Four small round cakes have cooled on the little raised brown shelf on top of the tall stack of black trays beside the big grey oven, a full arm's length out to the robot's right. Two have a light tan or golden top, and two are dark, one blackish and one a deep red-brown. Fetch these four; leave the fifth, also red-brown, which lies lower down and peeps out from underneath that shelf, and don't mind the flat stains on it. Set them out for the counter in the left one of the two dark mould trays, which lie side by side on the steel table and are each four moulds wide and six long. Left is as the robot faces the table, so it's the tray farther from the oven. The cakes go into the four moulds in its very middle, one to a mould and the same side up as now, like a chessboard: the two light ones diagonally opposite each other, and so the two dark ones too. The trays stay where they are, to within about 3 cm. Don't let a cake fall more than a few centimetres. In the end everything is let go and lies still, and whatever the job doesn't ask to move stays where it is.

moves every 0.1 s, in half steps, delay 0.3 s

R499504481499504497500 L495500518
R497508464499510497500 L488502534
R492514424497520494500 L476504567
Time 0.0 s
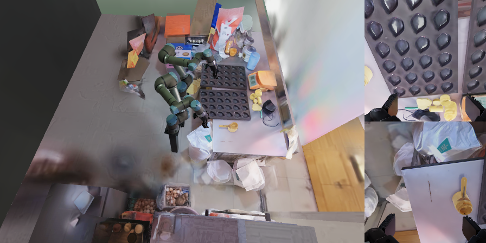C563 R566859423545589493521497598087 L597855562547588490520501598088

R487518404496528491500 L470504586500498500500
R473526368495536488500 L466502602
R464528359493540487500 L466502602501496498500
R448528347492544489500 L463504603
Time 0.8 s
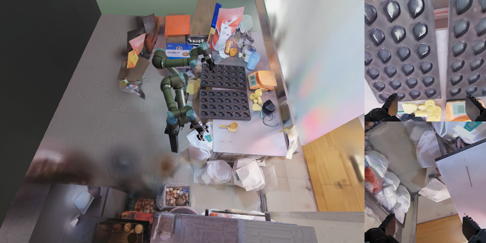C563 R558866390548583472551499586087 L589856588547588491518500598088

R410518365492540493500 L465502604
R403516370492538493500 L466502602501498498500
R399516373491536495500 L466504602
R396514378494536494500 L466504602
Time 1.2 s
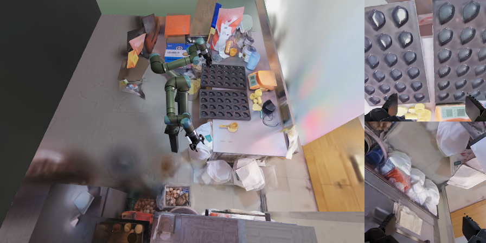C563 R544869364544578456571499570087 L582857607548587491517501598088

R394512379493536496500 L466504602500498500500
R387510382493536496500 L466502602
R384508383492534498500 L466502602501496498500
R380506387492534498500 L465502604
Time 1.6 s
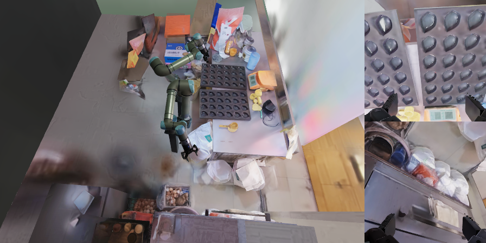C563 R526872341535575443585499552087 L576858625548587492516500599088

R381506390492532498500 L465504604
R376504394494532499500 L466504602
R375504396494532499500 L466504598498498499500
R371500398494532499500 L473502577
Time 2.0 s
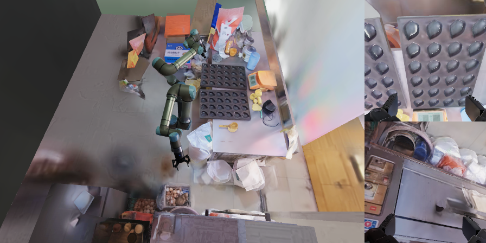C563 R505874321523571434594500533087 L569859644549587493514500599088

R370502400494530499500 L480502560
R368500404496528500500 L491500529
R367500405496528500500 L495500513
R366498407496528500500
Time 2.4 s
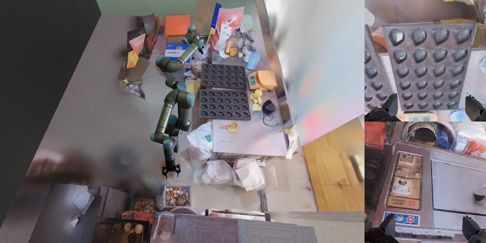C563 R483874302510568428599500514087 L564859660549587493514500599088

R365496409496528500500
R362494411497526501500
R361494413497526501500
R359494417497524501500
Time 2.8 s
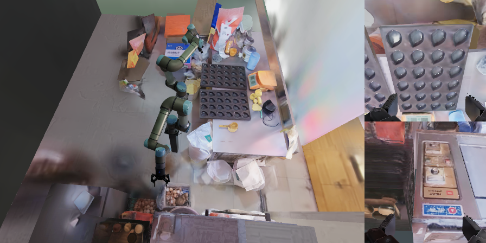C563 R459874285497566425600500496087 L563860663549587493514501599088

R361494420497524501500
R373490432498520499500
R389492440500516500500
R419494457500512500500
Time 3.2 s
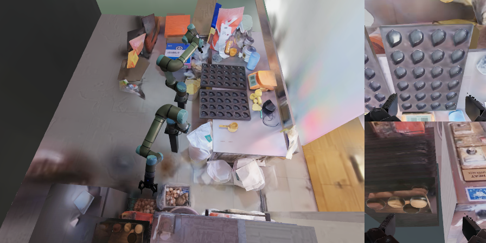C563 R434873269485565425598500480087 L563860662549587493514500599088

R441496470500508500500
R471498486
R485498494
R498502499
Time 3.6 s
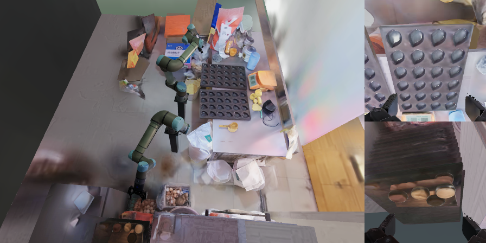C563 R416872259478564427596500471087 L563859662549587493514500599088

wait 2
R503510486500496500492
R509518471500492500492
R521536443500484500493
R529548424500480500500
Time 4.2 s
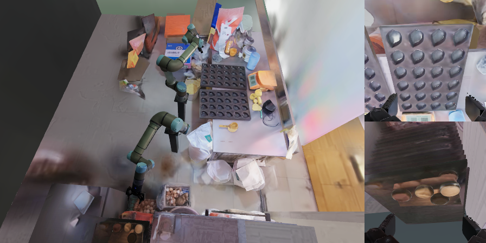C563 R414872258477565427595500470087 L563859662549587493514500599088

R534570402499474502500
R535582391499472502500
R529586399500478500500
R521578413500484500500
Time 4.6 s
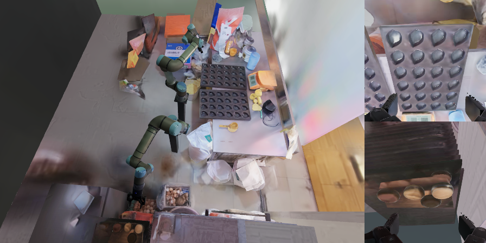C563 R417879248485565425598500479080 L563859662549587493514500599088

R511560444500492500500
R505546462
R503520483
R502508492
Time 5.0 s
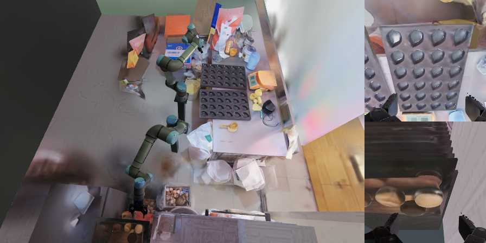C563 R421893231494565424600500492080 L563859662549587493514500599088

hold
hold
hold
R503516490
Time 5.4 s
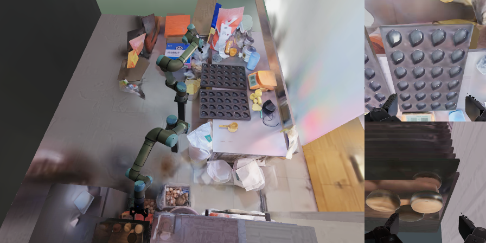C563 R421897228495564424600500493080 L563859662549587493514500599088

R504532481500502500500
R502558455
R499570440500506500500
R497560432
R496538441
R497518452
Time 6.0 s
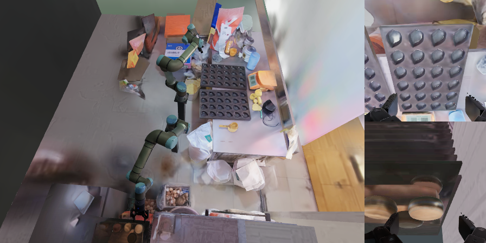C563 R422904223494564424600500492080 L563859662549587493514500599088

R499512461
R500504479500500500460
R500498491500500500460
R500498500500500500460
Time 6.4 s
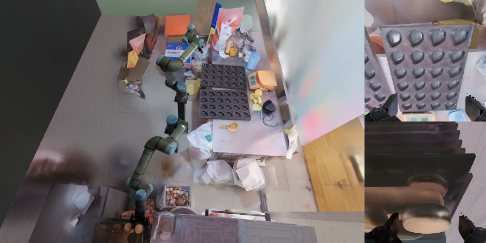C563 R421911213493564424600500490080 L563859662549587493514500599088

R500496500500500500467
R500496500500500500470
R500498500500500500470
R500496500500500500470
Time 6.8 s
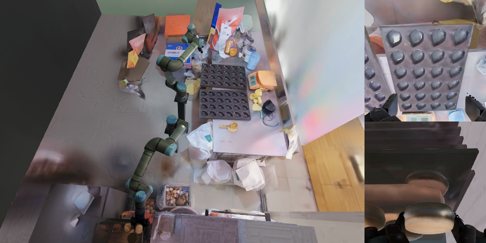C563 R421911211493564424600500490060 L563859662549587493514500599088

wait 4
R500486500
R500474500
R501454503
R502444505
R502448508
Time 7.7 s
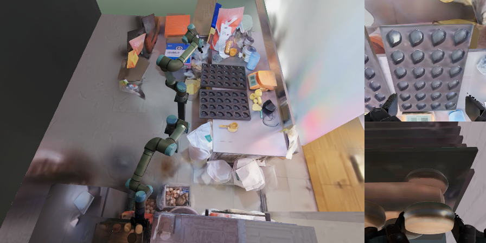C563 R421910211493564424600500490060 L563859662549587493514500599088

R501462507
R499482506
R498496503
hold
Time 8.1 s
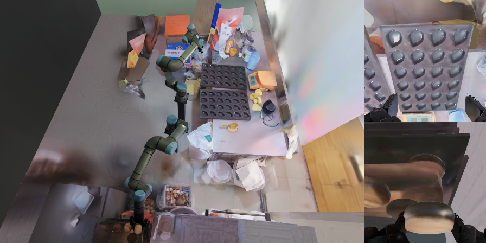C563 R421901212493564424600500490060 L563859662549587493514500599088

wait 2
R501496519
R505488537
R511472575500504500490
R516462598
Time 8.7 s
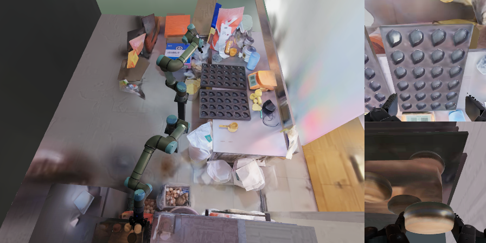C563 R421899212493564424600500490060 L563859662549587493514500599088

R524458630500506500490
R530458643
R543460652500504500490
R549466651
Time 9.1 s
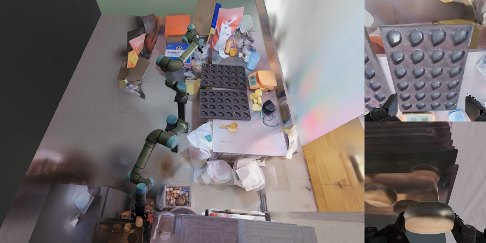C563 R423895226491565424599500489060 L563859662549587493514500599088

R562474647
R568478645500498500490
R581484639500494500490
R587488636500492500490
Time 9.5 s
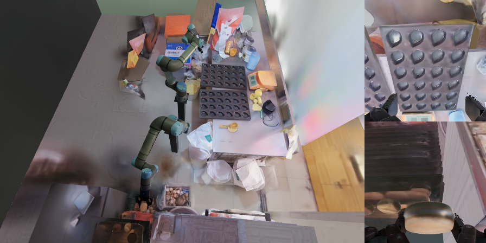C563 R431888253490565424599500487060 L563859662549587493514500599088

R598494628500490500490
R607496624499488502490
R616500615499486502490
R619502610498484499490
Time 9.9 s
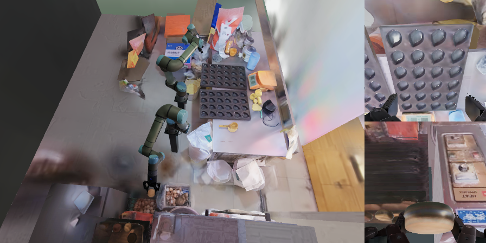C563 R445886278493565424599500490060 L563859662549587493514500599088

R627504601498480499490
R632506596500478500490
R640506590500476500490
R642506586500476500490
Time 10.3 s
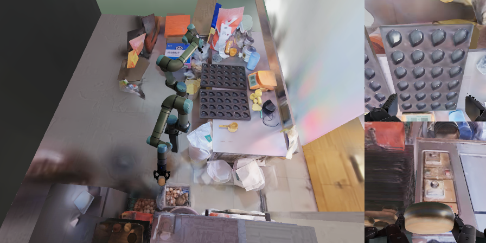C563 R466886299499564424600500499060 L563859662549587493514500599088

R644506583500472500490
R645506581500472500490
R644506578500470500490
R646506579500468500490
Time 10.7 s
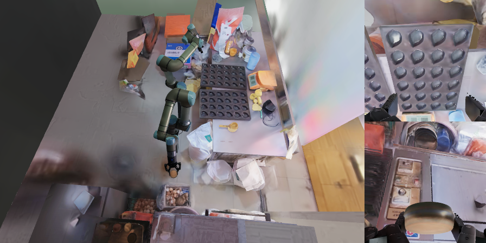C563 R491887316511564424599500514060 L563859662549587493514500599088

R643506580502466501490
R643506584502466501490
R640506590500466500490
R636506597500466500490
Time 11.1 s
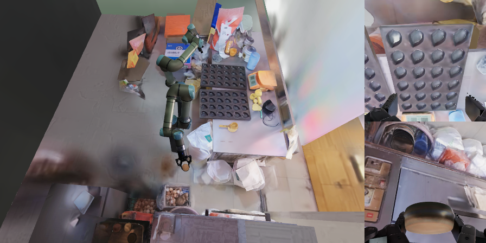C563 R517888330525564427595500532060 L563859662549587493514500599088

R631504603500464500490
R628504608500464500490
R619504615500462500490
R616506620500462500490
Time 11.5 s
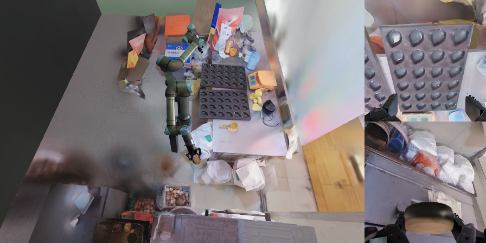C563 R542888346540564434586500552060 L563859662549587493514500599088

R606504626500464500490
R603506631502464501490
R593504637500464500490
R589506639502462501490
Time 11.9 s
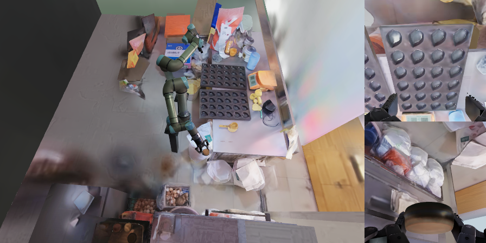C563 R563889367554564445571500570060 L563859662549587493514500599088

R583506643500464500490
R582504644500464500490
R575504649500464500490
R569506651500464500490
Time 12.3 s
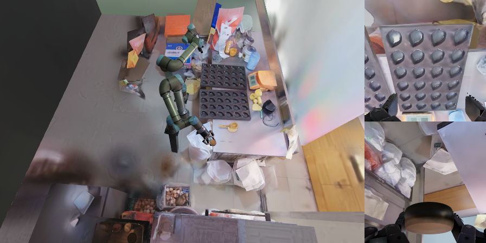C563 R580890391565564459553500585060 L563859662549587493514500599088

R561506653500464500490
R559506652500464500490
R551506655502464501490
R547506657500464500490
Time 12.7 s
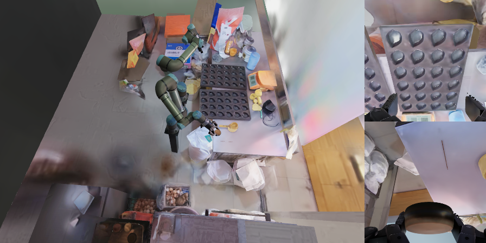C563 R594890418572564475533500594060 L563859662549587493514500599088

R539506659500466500490
R536508662500466500490
R526506663500466500490
R518508664500464500490
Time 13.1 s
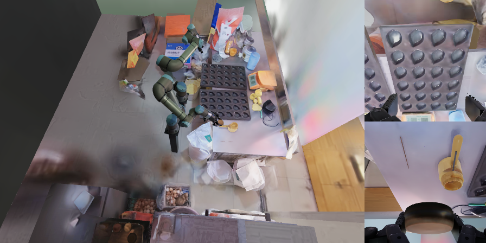C563 R603892446576564492511500599060 L563859662549587493514500599088

R510508663500464500490
R505510663500466500490
R495510665500466500490
R491512664500468500490
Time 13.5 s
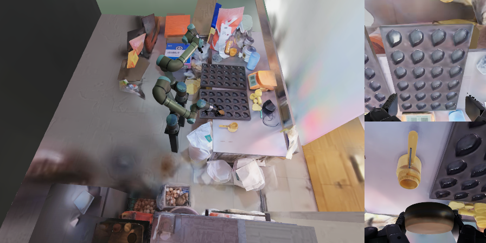C563 R607893476576564509489500599060 L563859662549587493514500599088

R486512664500468500490
R484514663500470500490
R482516664500470500490
R480518663500470500490
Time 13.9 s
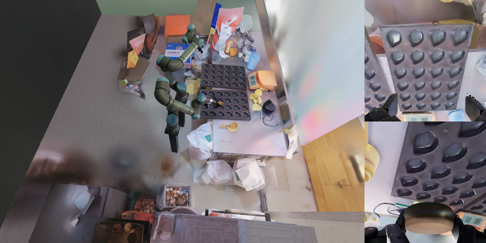C563 R606895505573564524468500595060 L563859662549587493514500599088

R484520663500472500490
R487520662500474500490
R496524663500476500490
R501526663500476500490
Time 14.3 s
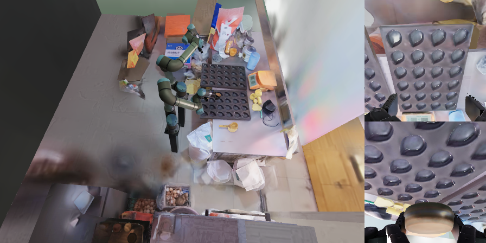C563 R603898535567564538451500587060 L563859662549587493514500599088

R511530662500478500490
R518532661500480500490
R529536658500482500490
R534542656499484502490
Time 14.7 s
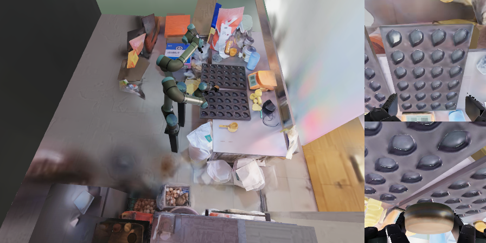C563 R602902564560564548438500578060 L563859662549587493514500599088

R541546651499486502490
R547550650499488502490
R555554643500490500490
R559558641500492500490
